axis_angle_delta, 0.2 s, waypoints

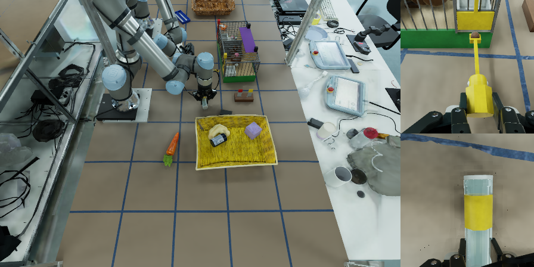R 451 -357 25, 0 0 -100, 99 16 0, 30. L 426 -157 74, 72 2 -70, 5 -100 2, 30. Camera 428 -1120 979, 0 50 -87, 100 0 0

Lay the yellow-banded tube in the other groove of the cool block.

right position: 0.0 0.0 0.9; rotation: -0.07 0.53 -0.85 0.1; gripper: 0.0
left position: 0.0 0.0 0.0; rotation: 0.00 0.20 -0.98 2.5; gripper: 0.0
